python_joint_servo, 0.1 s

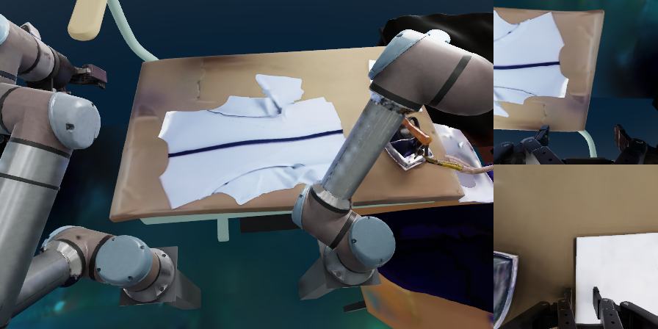R joints 49 -54 90 -127 -89 64, 591 -644 16, 1 0 -100, 97 -25 1, 31. L joints 73 -127 112 -103 -81 -16, 370 370 432, 50 0 -87, -2 100 -1, 88. Camera -177 8 958, 49 -2 -87, -7 -100 -1
right.servo_j([0.851, -0.935, 1.578, -2.220, -1.560, 1.110])
right.gripper.move(0.031)
left.servo_j([1.268, -2.221, 1.954, -1.795, -1.422, -0.275])
left.gripper.move(0.088)

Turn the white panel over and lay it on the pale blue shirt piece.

right.servo_j([0.853, -0.935, 1.574, -2.207, -1.563, 1.112])
right.gripper.move(0.000)
